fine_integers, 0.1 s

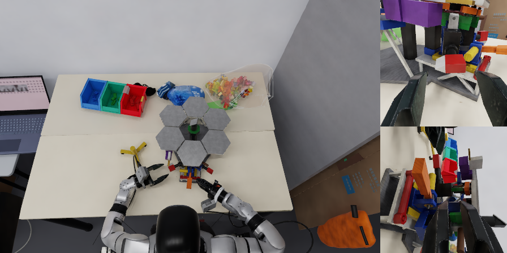R 251 -72 125, 58 80 -16, 21 4 98, 11. L 312 76 82, 44 -90 0, -90 -44 7, 48. Camera -16 -21 1102, 47 -2 -88, -1 -100 1
25051,-7184,12476,8319,20153,18095,1119,31187,7647,8158,15521,-8968,14848,4787

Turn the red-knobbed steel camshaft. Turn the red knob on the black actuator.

25985,-11033,11556,8601,18634,18021,4902,31176,7652,8138,15519,-8972,14851,4870
